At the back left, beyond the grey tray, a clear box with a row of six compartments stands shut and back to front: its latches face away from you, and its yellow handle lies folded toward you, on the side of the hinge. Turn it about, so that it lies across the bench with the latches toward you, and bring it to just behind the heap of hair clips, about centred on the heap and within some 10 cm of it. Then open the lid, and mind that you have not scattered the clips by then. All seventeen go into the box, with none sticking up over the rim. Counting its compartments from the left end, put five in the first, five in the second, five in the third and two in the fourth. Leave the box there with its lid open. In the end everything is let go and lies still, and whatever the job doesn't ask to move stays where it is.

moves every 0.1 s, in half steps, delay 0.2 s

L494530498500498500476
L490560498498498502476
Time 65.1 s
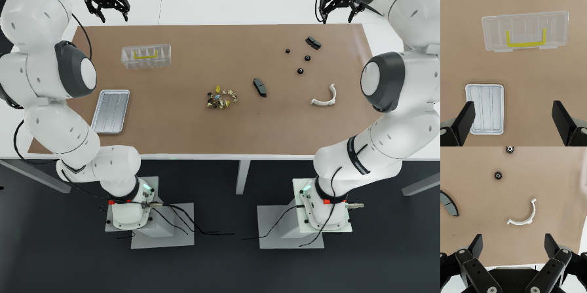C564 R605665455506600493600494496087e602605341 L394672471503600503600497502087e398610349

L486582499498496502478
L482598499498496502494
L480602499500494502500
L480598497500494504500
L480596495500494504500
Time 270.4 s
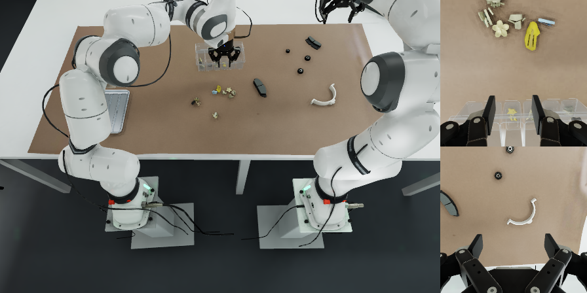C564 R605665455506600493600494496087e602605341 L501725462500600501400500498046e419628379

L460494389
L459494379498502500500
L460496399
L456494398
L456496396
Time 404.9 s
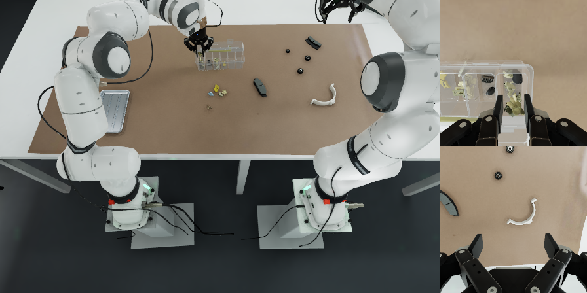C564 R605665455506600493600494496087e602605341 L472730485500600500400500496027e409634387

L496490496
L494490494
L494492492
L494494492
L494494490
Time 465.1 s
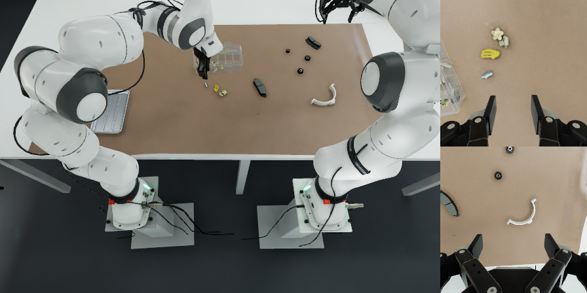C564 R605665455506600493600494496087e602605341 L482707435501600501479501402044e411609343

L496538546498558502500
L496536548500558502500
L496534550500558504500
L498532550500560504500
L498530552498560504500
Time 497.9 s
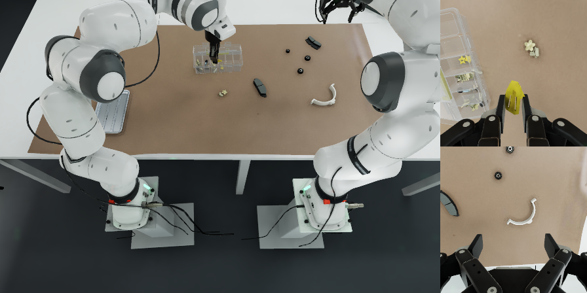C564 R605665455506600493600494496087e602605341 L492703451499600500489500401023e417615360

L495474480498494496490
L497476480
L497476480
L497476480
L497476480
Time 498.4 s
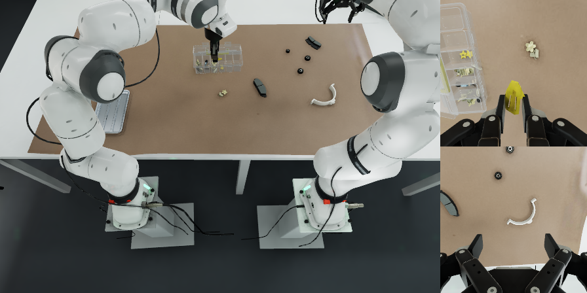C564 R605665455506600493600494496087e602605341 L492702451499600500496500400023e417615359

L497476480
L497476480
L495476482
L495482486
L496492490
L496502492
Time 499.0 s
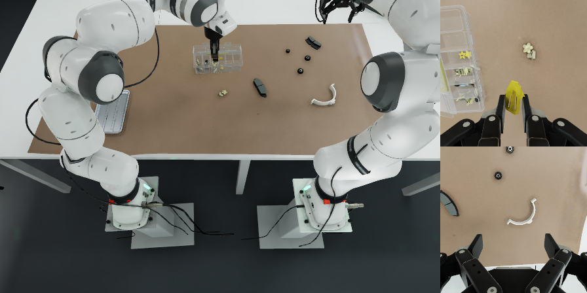C564 R605665455506600493600494496087e602605341 L492699450500600499497499400023e416614358

L496506494
L496508494
L496506494
L496506494
L496506494
L496506494
L496506494
L498504496
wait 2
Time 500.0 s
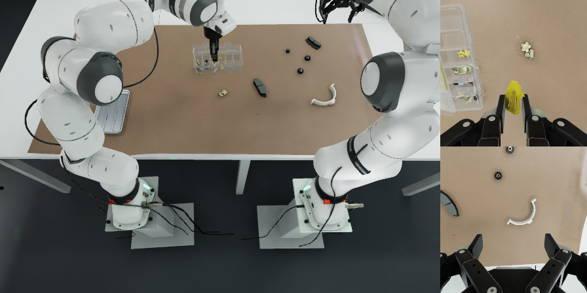C564 R605665455506600493600494496087e602605341 L491698449500600499497499400022e416614357

hold
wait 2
L503508514508516506490
L505514526517528513490
L505522536523538521490
L508526542525542525490
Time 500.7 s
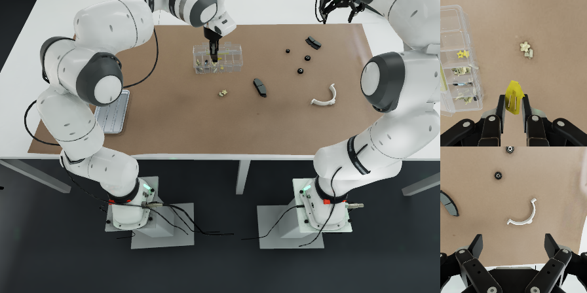C564 R605665455506600493600494496087e602605341 L491699449499600500494500400022e416614357

L510532548525544525490
L512534554525544525490
L512538558523544525490
L514538558523544525490
L516538557523544525490
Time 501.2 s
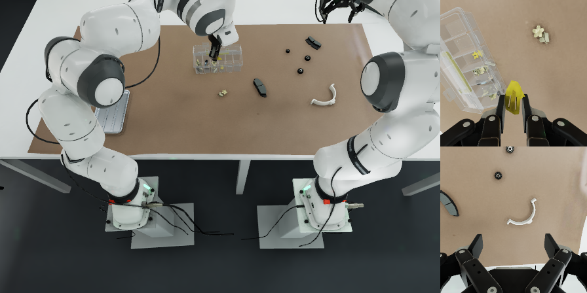C564 R605665455506600493600494496087e602605341 L491701453488598517468512406022e418614356

L518538557525544525490
L518536555525544527490
L518534555525544527490
L518534555525544525490
L518534555525544525490
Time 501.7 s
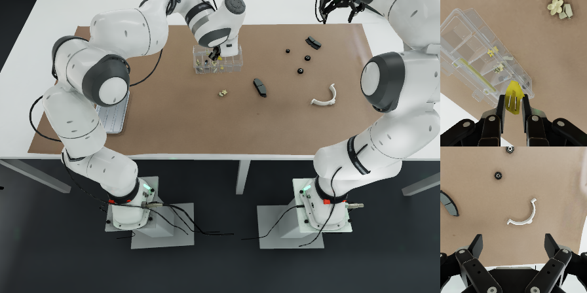C564 R605665455506600493600494496087e602605341 L493706461480591536442518421022e420616359

L516534555525544525490
L516534555523544525490
L518532555523544525490
L520532555523544525490
L522532553525544525490
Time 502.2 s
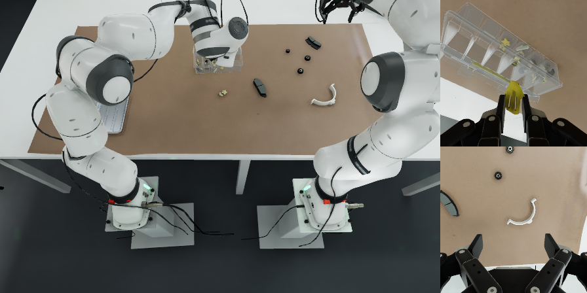C564 R605665455506600493600494496087e602605341 L494711468479581555420518443022e421617360

L522532553525546525490
L524534551525544525490
L522534551525544523490
L524534547525542523490
L524536545525542521490
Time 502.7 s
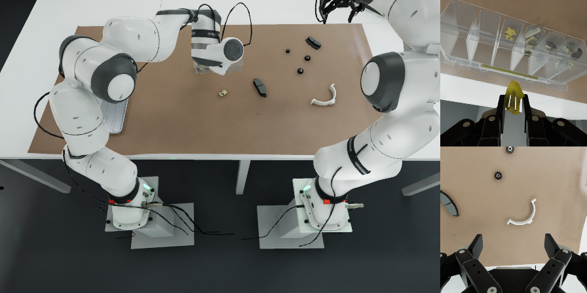C564 R605665455506600493600494496087e602605341 L495715475485569571405510471022e422618363

L523542537519530515490
L523544531512520508490
L523540529508510504490
L523534527508506500490
L523528525506504498490
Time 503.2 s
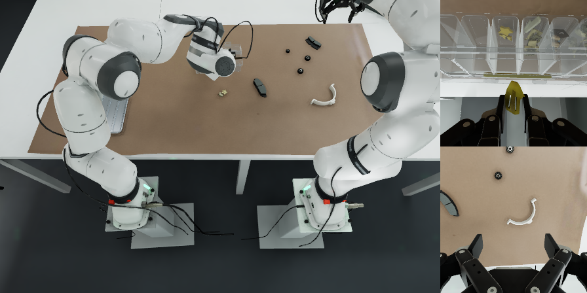C564 R605665455506600493600494496087e602605341 L496721480494560580400499492022e423620366

L525526525506502496490
L525526525506502496490
L525526527506502496490
L525524527506502496490
L525518527506500496490
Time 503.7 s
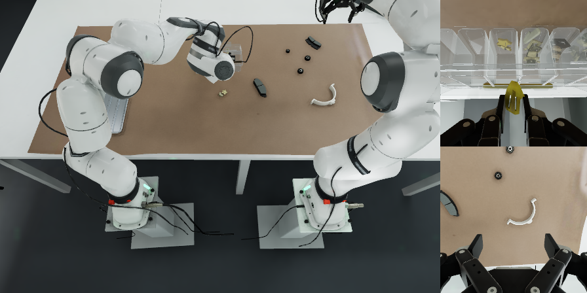C564 R605665455506600493600494496087e602605341 L495725480494560580400498494022e424621367

L525512527506500496490
L525508527506500496490
L525508527508500496490
L523508527506500496490
L523508527506500496490
L523508527506500496490
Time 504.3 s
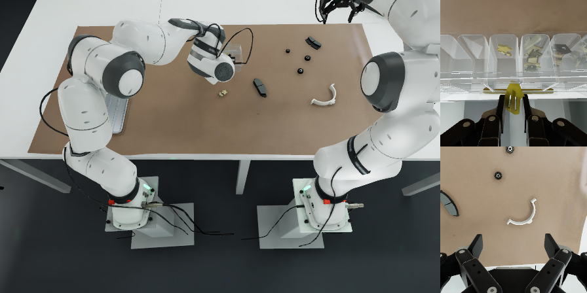C564 R605665455506600493600494496087e602605341 L496727479494560580400498494022e425622368

L523508527506500496490
L523508527506500496490
L523508527506500496490
L523508527506500496490
L521508525506500498490
L517506519
L510504512
L504496508
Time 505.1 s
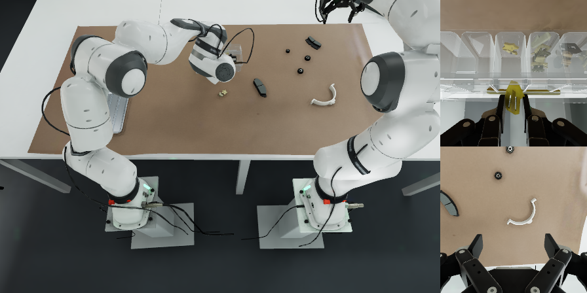C564 R605665455506600493600494496087e602605341 L498728482495559581400500494022e426624370

L500492504
L498490504
L498490502
L498492502
L498492502
L498492502
L498492502
L498492502
L498492502
L498494500
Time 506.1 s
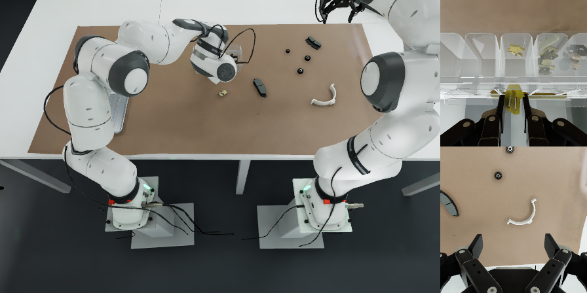C564 R605665455506600493600494496087e602605341 L499729483496558581400500494022e426625371

L498496498
hold
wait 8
L500498498500500500514
L498498498500500500507
L498498498500500500507
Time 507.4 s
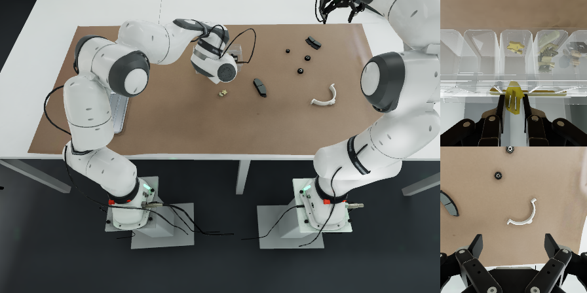C564 R605665455506600493600494496087e602605341 L499728483495557582400500494022e427625371

hold
hold
hold
hold
hold
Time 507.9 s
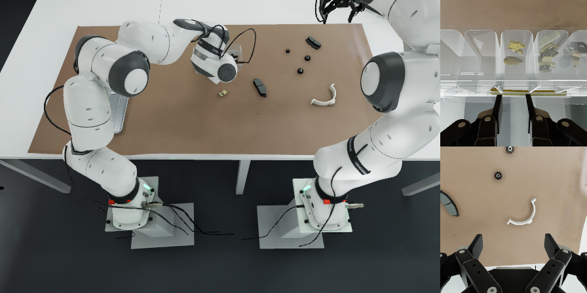C564 R605665455506600493600494496087e602605341 L499728483495557582400500494029e427625371

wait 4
L498480498
L498460498
L491464482492488492511
L485474467481476487511
L478490451473468483510
L476498443469466483500
L476504441467464481500
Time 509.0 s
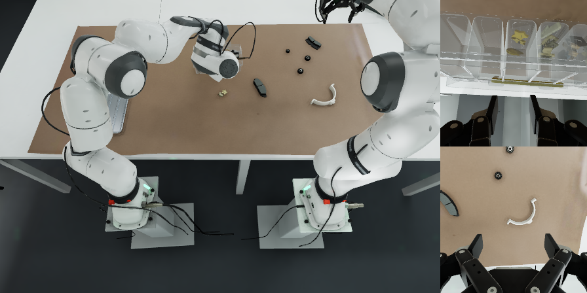C564 R605665455506600493600494496087e602605341 L499723481492560580401505487040e426623369

L476504441467464481500
L478504443467464479500
L478504443467464479500
L480502443467464477500
L480502443467464477500
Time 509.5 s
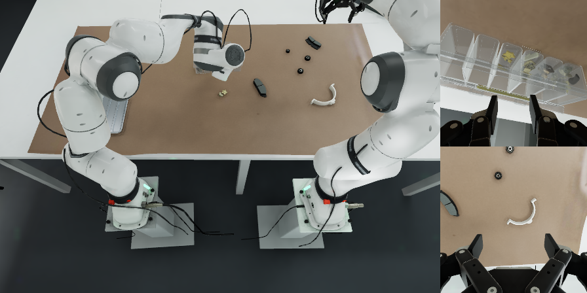C564 R605665455506600493600494496087e602605341 L496724471484575564409514461040e424620365

L482500443467464477500
L482500443467464477500
L484500443467464477500
L486498442467464475500
L488498444467466475500
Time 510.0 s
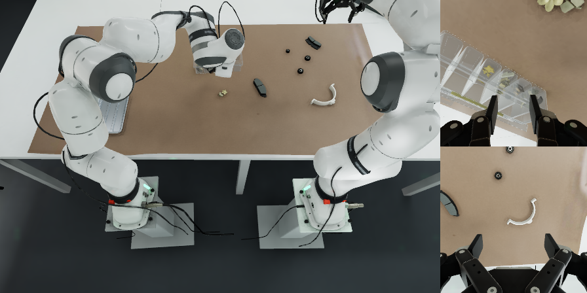C564 R605665455506600493600494496087e602605341 L492725461481587544425516436040e421618362

L488498444469466473500
L488496444469464473500
L488496444469464473500
L490498446469464473500
L492500450471464473500
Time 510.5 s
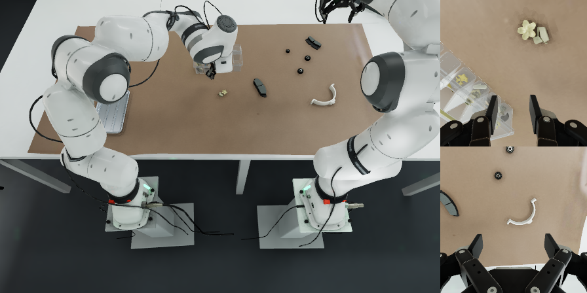C564 R605665455506600493600494496087e602605341 L489726451485596522446511417040e419616360

L494508456473466475500
L496514460475466475500
L499528468483476481500
L503534478489486486500
L507536486496492488500
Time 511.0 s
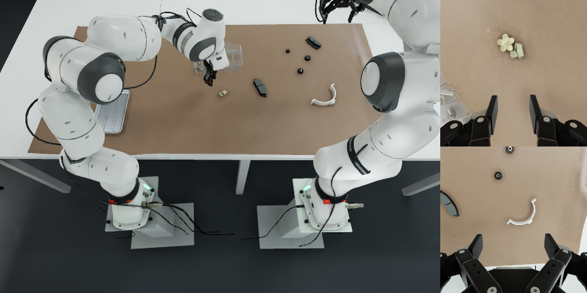C564 R605665455506600493600494496087e602605341 L486728442494600503467501406040e416615358

L516524493500496488500
L520524499500496488500
L520522505500498488500
L520522509500498488500
L522524511500498488500
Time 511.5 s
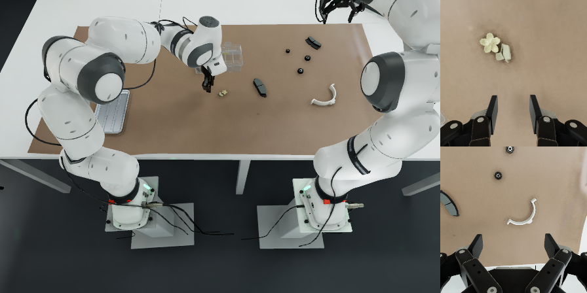C564 R605665455506600493600494496087e602605341 L484734438495600500471498404040e416615359

L523524513500498488500
L523528515500498490500
L523528517500498490500
L523524519500498490500
L523518521502498490500
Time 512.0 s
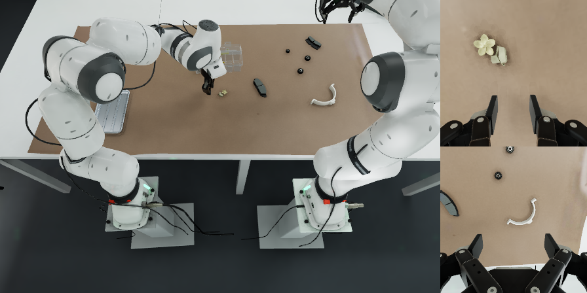C564 R605665455506600493600494496087e602605341 L484737437496600500471498404040e416615359

L521514521502498490500
L521510521502498490500
L519510519502500492500
L519510519502500492500
L519510519502500492500
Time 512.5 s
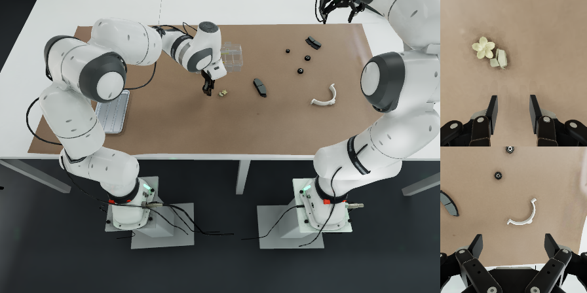C564 R605665455506600493600494496087e602605341 L485738437496600499471498404040e416615360

L519510519502500492500
L519510521502500492500
L517508517500500492500
L511506514
L510502512
L510500512
L510500512
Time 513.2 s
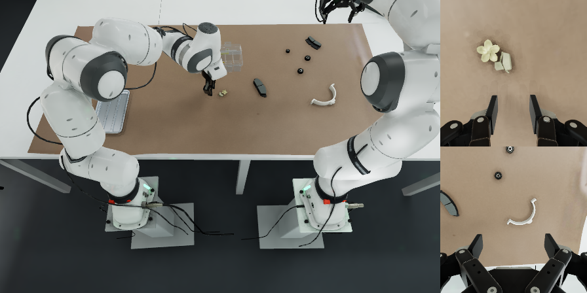C564 R605665455506600493600494496087e602605341 L486740438498600500471499404040e416616361

L510500512
L510500510
L510500510
L510500510
L510498508
L510498508
L510498508
L510500508
L510500508
L508500506
L508500504
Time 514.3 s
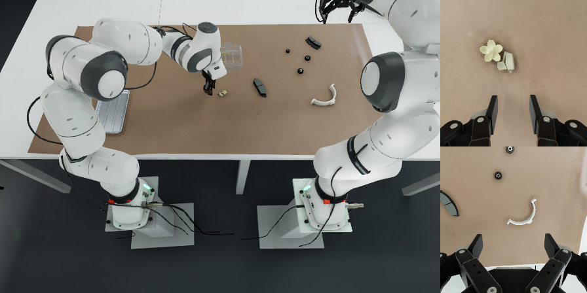C564 R605665455506600493600494496087e602605341 L486740439499600500472500404040e416616361

L506500504
L506498504
L506498504
L506498504
L506500502
L506500502
L506500502
L506500502
L504500502
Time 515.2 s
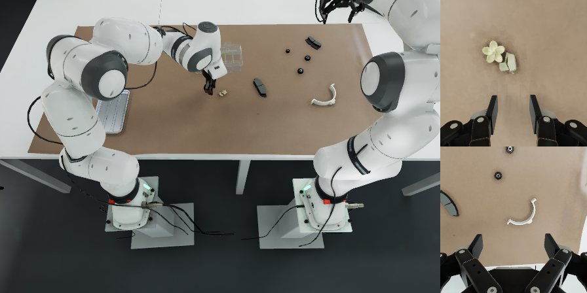C564 R605665455506600493600494496087e602605341 L486740439499600500471500404040e417616362

L504500502
L504500502
L504500500
L508510500
L510522500
L518528497
L524530495
L538524491
L550516486
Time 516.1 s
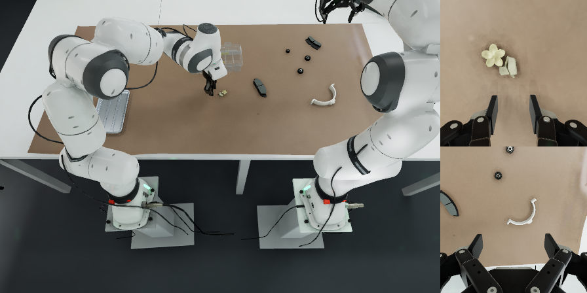C564 R605665455506600493600494496087e602605341 L487742439500600499471499404040e417617363

L563506484
L573502481
L577500481
L575500481504498506500
L573496481504498506500
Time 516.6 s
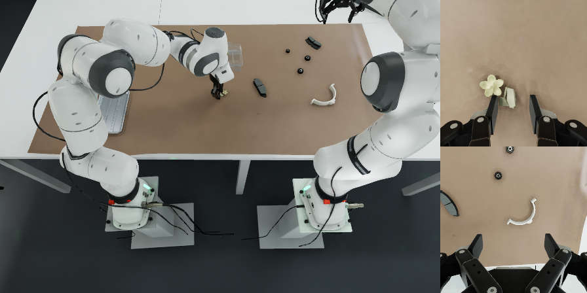C564 R605665455506600493600494496087e602605341 L497745436502600498470499404040e420619366

L569492481502498506500
L546450490502498506500
L520408497502498508500
L498372504502498508500
L486348503502498506500
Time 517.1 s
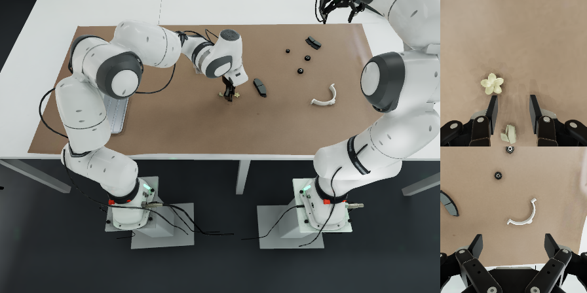C564 R605665455506600493600494496087e602605341 L510742432503600499470500405040e424621367

L482380495
L479420487
L479462483
L483488483
L483496483
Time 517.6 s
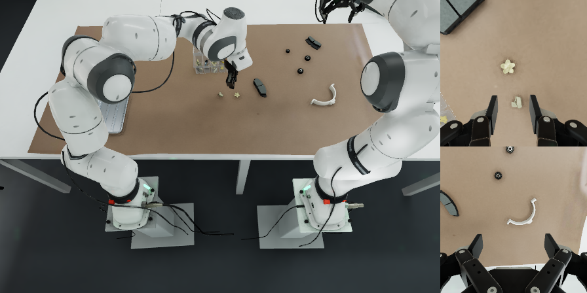C564 R605665455506600493600494496087e602605341 L511723435502600501471501404040e422618362

L483494483
L485494485
L485494485
L485494485
L485494485
L485494485
L485494485
L487492484
L490492488
L490490492
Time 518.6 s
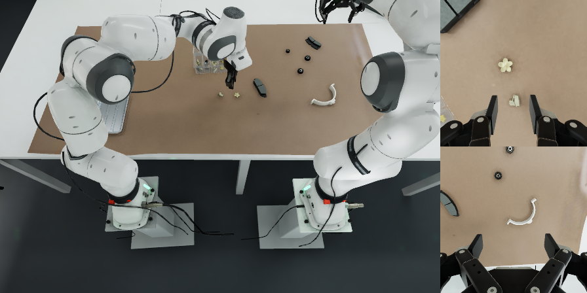C564 R605665455506600493600494496087e602605341 L510723434501600499471500404040e422618362

L492490494
L492492494
L492492494
L492492494
L492492494
L492492494
L494492496
L494494496
L498496498
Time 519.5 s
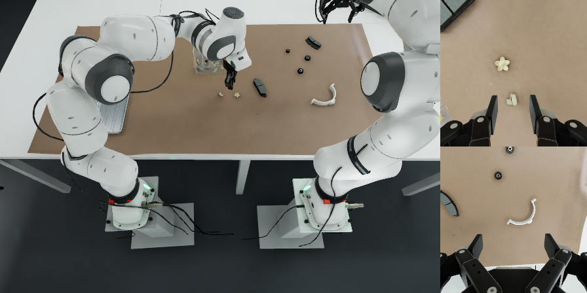C564 R605665455506600493600494496087e602605341 L509723433500600499471499404040e422617361

hold
hold
hold
hold
L474510513500506500514
L449516524500510500514
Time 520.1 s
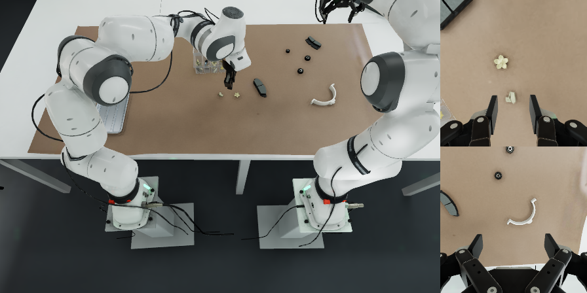C564 R605665455506600493600494496087e602605341 L508722433500600500471500404040e421616360

L433522533500514500513
L447516526502510500500
L463524521504506498500
L480530513504504498500
L486536511504504498500
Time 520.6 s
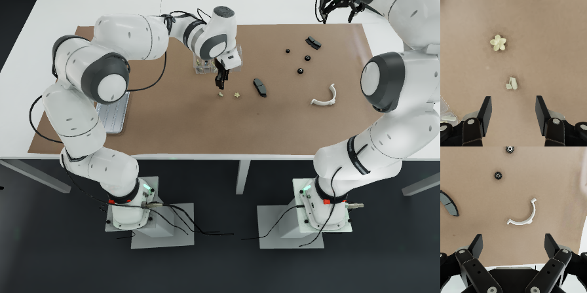C564 R605665455506600493600494496087e602605341 L499725436499600498465498406054e419616360

L490530512
L495528514
L501526514
L505528514
L507530514
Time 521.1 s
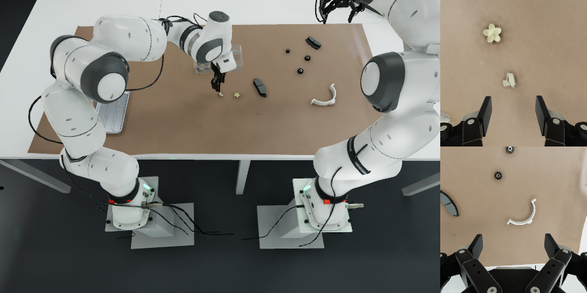C564 R605665455506600493600494496087e602605341 L496729436499600498464498407054e418616360

L507530516
L507532518
L509532520
L511528520
L513524522
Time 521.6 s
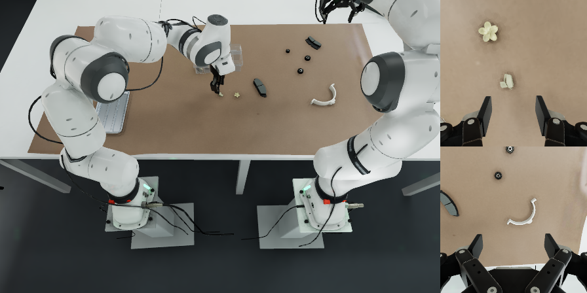C564 R605665455506600493600494496087e602605341 L495732436499600498464498407054e418616361

L513520522
L513520522
L513520522
L513520522
L513520522
L513520522
L511518520
L511512514
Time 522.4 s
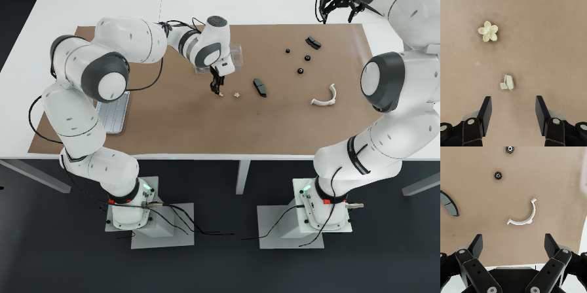C564 R605665455506600493600494496087e602605341 L495733436500600498464498407054e418616361

L510504510
L508496506
L506494502
L500494500
L498496498
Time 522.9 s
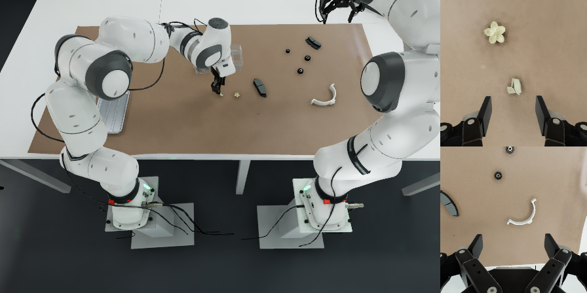C564 R605665455506600493600494496087e602605341 L497736438500600500462500407054e419618364

L496496498
L496498498
L496498498
L496498496
L496498496
L498498496
L498498496
L496498496
L496514496
L496528496
L498538496
L498532496
L498530494
L496522496
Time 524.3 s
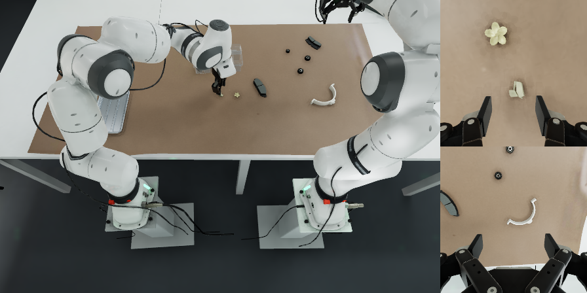C564 R605665455506600493600494496087e602605341 L497739439500600500462500407054e420619365

L494518496
L494518494
L494518494
L494518492
L494516492
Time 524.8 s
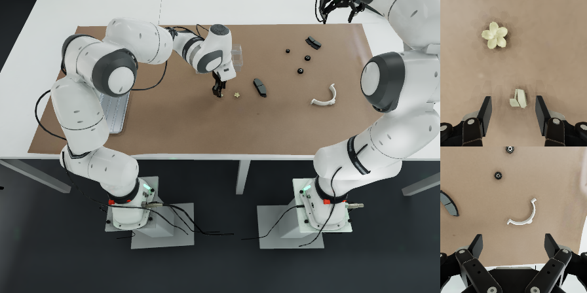C564 R605665455506600493600494496087e602605341 L497743439500600499462499408054e421621368

L494512492
L492506492
L492502492
L492498492
L492498492
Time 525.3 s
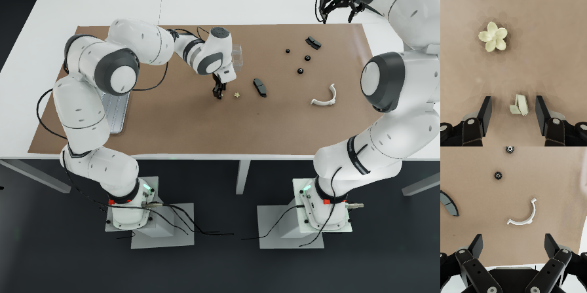C564 R605665455506600493600494496087e602605341 L497746439500600499462499408054e421622369

L492498492
L492498492
L492498492
L492498492
L492496494
L494494496
L494492496
